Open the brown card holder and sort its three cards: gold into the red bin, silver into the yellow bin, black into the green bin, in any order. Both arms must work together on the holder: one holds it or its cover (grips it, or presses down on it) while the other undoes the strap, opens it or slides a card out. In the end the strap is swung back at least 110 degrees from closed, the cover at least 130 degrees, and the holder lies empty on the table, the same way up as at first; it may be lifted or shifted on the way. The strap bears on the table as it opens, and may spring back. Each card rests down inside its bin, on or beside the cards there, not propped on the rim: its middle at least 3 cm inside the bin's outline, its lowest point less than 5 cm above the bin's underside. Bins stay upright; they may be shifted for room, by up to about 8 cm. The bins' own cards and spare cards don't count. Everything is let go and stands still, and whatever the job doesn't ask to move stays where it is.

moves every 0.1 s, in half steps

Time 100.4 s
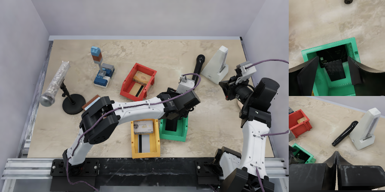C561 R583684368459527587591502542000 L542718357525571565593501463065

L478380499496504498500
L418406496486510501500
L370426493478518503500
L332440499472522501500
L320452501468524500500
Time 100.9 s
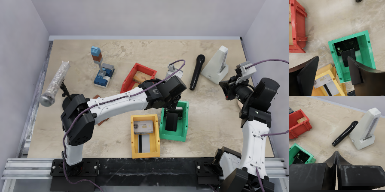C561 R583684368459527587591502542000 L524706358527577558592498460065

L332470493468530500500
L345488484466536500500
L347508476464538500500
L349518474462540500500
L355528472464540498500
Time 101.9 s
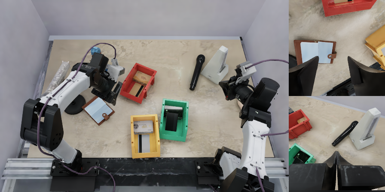C561 R583684368459527587591502542000 L462717361532593517580483443065

L414570467466538492500
L434554469470534490500
L471524470481528489500
L495504474487520487500
L509492478493514488500
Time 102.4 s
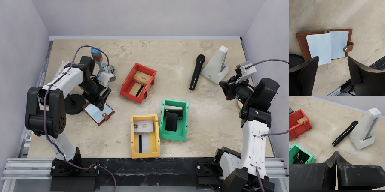C561 R583684368459527587591502542000 L450727360532595501573476435065

L513488483493508488500
L513488483493504488500
L513488483493502488500
L511488485493502490500
L509490490494500492500
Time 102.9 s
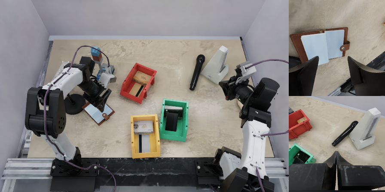C561 R583684368459527587591502542000 L451727358536593497570472434065

L504490496
L502492502
L500494506
L500496508
L500498506
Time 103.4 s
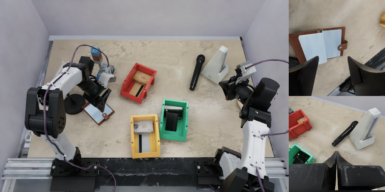C561 R583684368459527587591502542000 L451726357538593496569469435065

L500498504
hold
hold
L498506496502500502460
L499512490502500502460
L499518490500500502460
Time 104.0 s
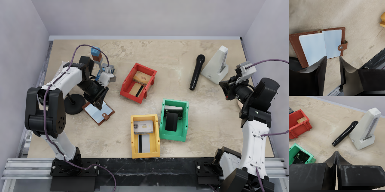C561 R583684368459527587591502542000 L451726357538593496569469435024

L499524488500500502474
L498526492502500502479
L500530492502500502493
L500532492
L500534494
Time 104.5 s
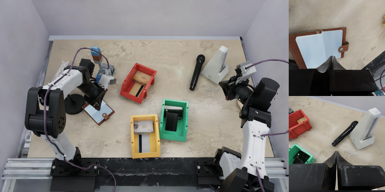C561 R583684368459527587591502542000 L451729356538593497569469435000

L502538494
L502542492
L503544490
L503546488
L507538486
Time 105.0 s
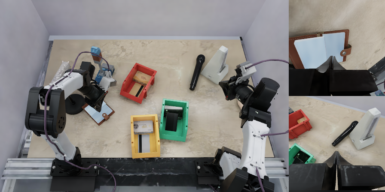C561 R583684368459527587591502542000 L451733356538592499569471434000

L511532483
L515520479
L517514475
L520506471
L520498471500498506500
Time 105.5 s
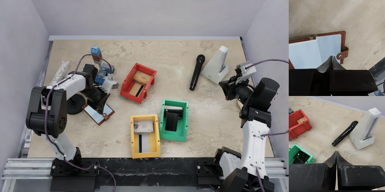C561 R583684368459527587591502542000 L454735354538592497569469434000

L522492471505498510500
L522490471511498515500
L520496469513496517500
L520502469515494519500
L520510469515492521500
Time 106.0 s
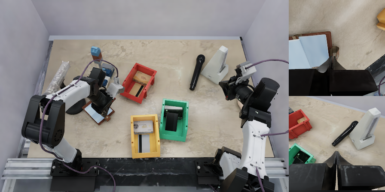C561 R583684368459527587591502542000 L460732348533594501568477431000

L520516471517492523500
L517524477517492521500
L515528481517490519500
L511530487513490515500
L509530490511490511500
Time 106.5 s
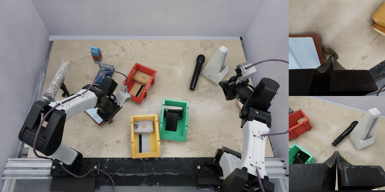C561 R583684368459527587591502542000 L465735342525597506569487429000

L504522498510490507500
L500516500508490504500
L498504504506492504500
L496496502506494502500
L494486502506496502500
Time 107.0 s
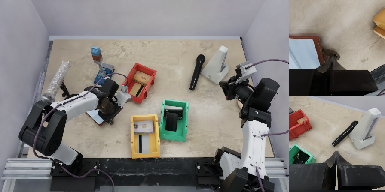C561 R583684368459527587591502542000 L465736342524597509571489431000

L494476504506496502500
L485456509504496504500
L481442517504498504500
L475420525
L467408524
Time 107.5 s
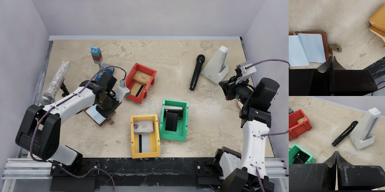C561 R583684368459527587591502542000 L464726346524596511572490431000

L473434511
L480464495
L487494483494502506500
L491504484496502504500
L494502494
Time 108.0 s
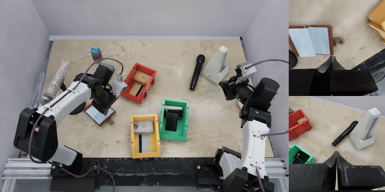C561 R583684368459527587591502542000 L461719346523597511572490431000

L496502498
L496502498
L496502498
L496504498
L496506498
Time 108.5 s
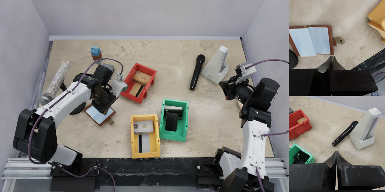C561 R583684368459527587591502542000 L461719346523597511572491431000

L498506498
hold
hold
hold
R500500500500500500540 L498482506500498502540
R500500500500500500540 L495464510500498502540
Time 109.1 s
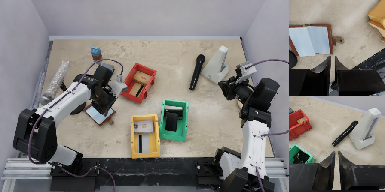C561 R583684368459527587591502542023 L461719346523597510572491431022

R500500500500500500540 L493430518500500500540
R500500500500500500540 L491398526502500500540
R500500500500500500540 L489400521500500500540
R500500500500500500529 L490420507494502502530
R500500500500500500508 L491460489488502505508
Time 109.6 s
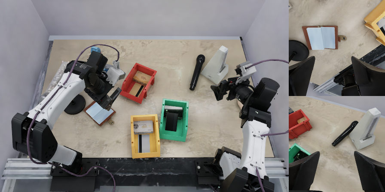C561 R583684368459527587591502542082 L460703352524596517573494431082

L493486484486502505500
L497500486488502503500
L500502492492502502500
L502500498494502502500
hold
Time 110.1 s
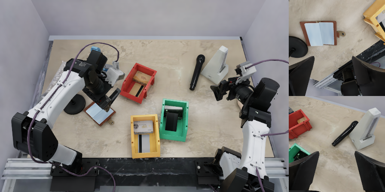C561 R583684368459527587591502542085 L459702350522597512572492431085

hold
L504498502
L504496500
L502498500
hold
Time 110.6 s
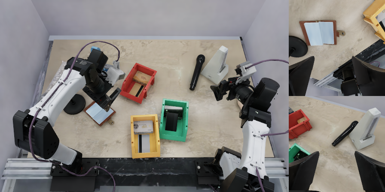C561 R583684368459527587591502542085 L459701350522597511572491431085

hold
hold
hold
hold
hold
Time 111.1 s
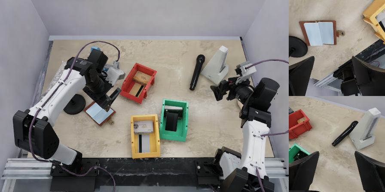C561 R583684368459527587591502542085 L459701350522597511572491431085

hold
hold
hold
hold
hold
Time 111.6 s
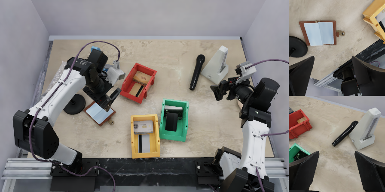C561 R583684368459527587591502542085 L459701350522597511572491431085

hold
hold
hold
hold
hold
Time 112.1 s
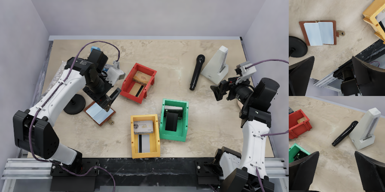C561 R583684368459527587591502542085 L459701350522597511572491431085

done
